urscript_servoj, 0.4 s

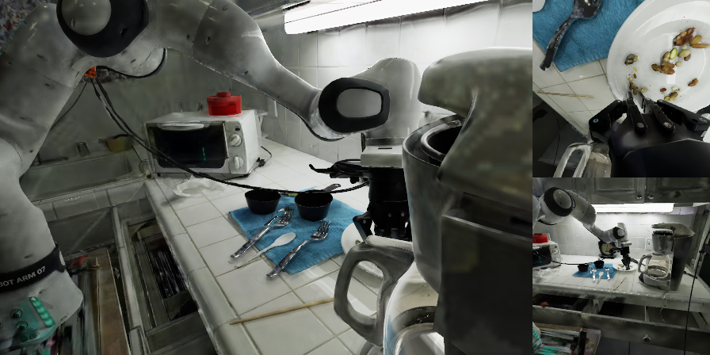R joints -11 42 -25 -84 -1 119 79, 564 -408 19, -23 -21 -95, 93 -32 -15, 19. Camera 162 -696 374, 47 81 -36, 85 -52 -7
servoj([-0.1912, 0.7338, -0.4432, -1.4741, -0.0230, 2.0721, 1.3732])
rq_move(202)

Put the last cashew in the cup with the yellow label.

servoj([-0.1900, 0.7326, -0.4436, -1.4712, -0.0227, 2.0676, 1.3754])
